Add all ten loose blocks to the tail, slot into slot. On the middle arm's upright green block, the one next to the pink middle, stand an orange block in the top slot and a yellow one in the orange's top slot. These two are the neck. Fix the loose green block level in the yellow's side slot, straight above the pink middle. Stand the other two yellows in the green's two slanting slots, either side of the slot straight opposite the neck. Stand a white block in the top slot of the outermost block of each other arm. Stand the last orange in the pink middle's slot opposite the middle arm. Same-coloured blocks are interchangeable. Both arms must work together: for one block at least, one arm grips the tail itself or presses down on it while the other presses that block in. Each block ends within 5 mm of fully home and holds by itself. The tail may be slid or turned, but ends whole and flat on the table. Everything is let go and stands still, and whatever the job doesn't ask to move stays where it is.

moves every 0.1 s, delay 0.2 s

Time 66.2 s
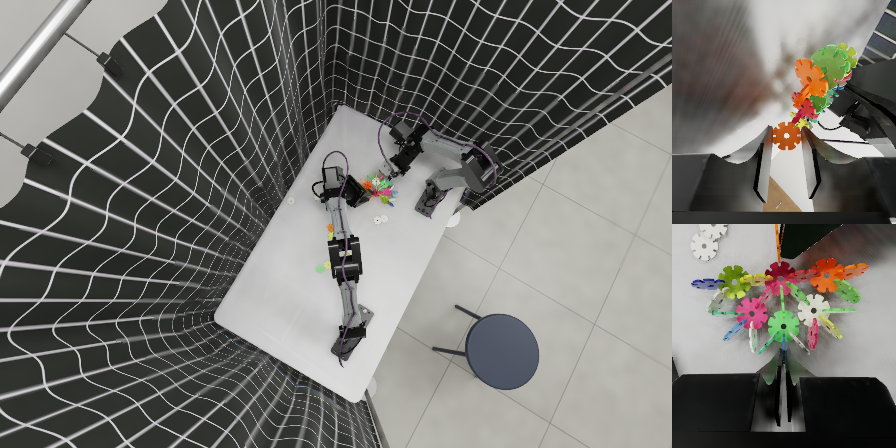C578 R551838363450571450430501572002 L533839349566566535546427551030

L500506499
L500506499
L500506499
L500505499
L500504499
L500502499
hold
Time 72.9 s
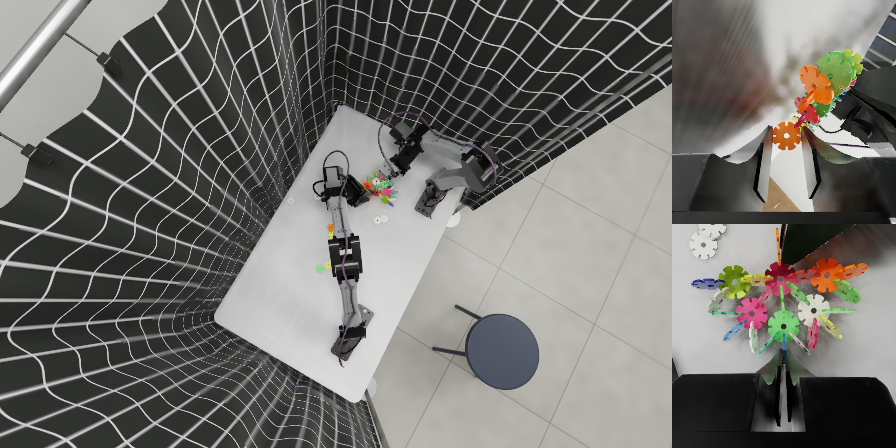C578 R551838363451572451430501572002 L533840350566567534546429553030

R487484477485498511499 L525474525516504494490
R485481474483498512499 L528471528519505494490
R486481474484498512499 L528471527519505494490
R486482475484498512499 L527472527518505494490
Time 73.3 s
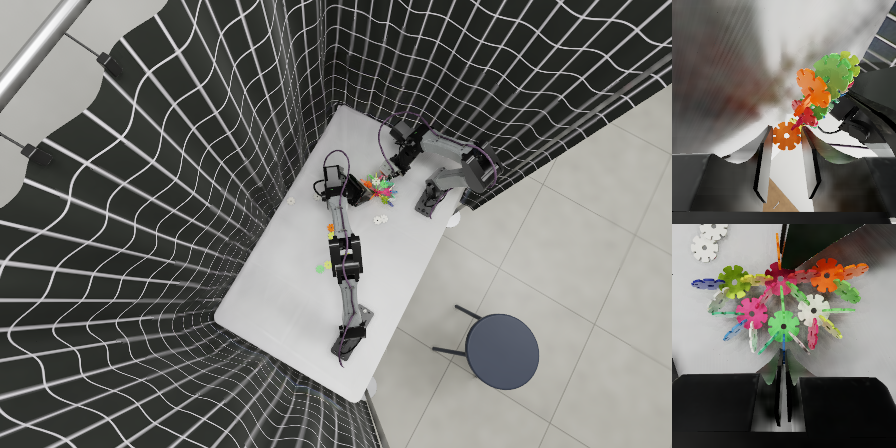C578 R551838363450571450430501572002 L534840350565567534546429553030

R489486481488499509499 L520479521514504495490
R492490486491499506499 L515485517511503496490
R494493489493500505499 L512489513509502497490
R495495491494499504499 L510491512508502497490
R496496493496500503499 L508494509506502498490
R497497495497500502499 L506496507504501498490
R498498496497500502499 L504498505503501499490
R499499497498500501499 L503499503
R500500499499500500499 L501501501501501499490
R500501499500500500499 L500503500500500500490
R501502501501500499499 L498505498499500500490
R501502501 L498505497
R501502501 L498505497
R501502501 L498505498
R501502501 L498505497
R501502501 L498505497
R501502501 L499505498
R501502501 L499505498
R501502501 L499504498
R501502501 L499504498
R501502501 L499504498
R501502501 L499504498
R501502501 L500504498
R501502501 L500504498
R501502501 L500504498
R501501501 L500504498
L500504497
L500503498
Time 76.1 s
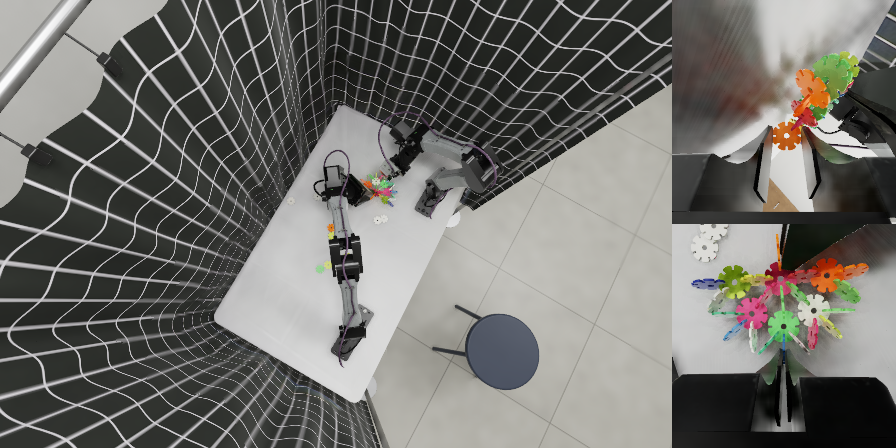C578 R551838363450571450430501572002 L534840351566567535545428553030

L500503498
L500502498
L500502498
L500502498
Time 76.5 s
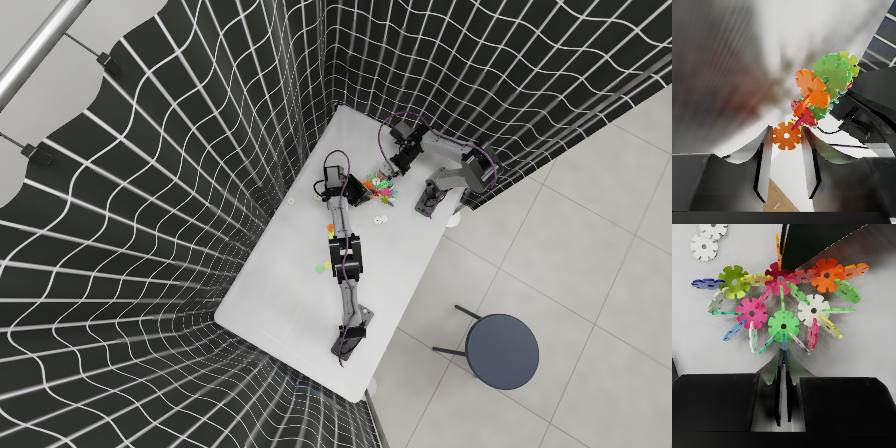C578 R551838363450571450430501572002 L534840351566567535545428552030

L499502498
L499502498
L500502498
L500502498
L500502498
L499502499
L500502499
R500500498499500500499 L501498502501500500490
R500499495497500500499 L502495506503500500490
R500499495 L502495506503500500515
R501499495 L501495505503500500515
R500499495 L500495506503500500514
R500499494497500501499 L500494507504500499500
R499498494496500501499 L500493508504500500500
R499498494496500501499 L500493509505500500500
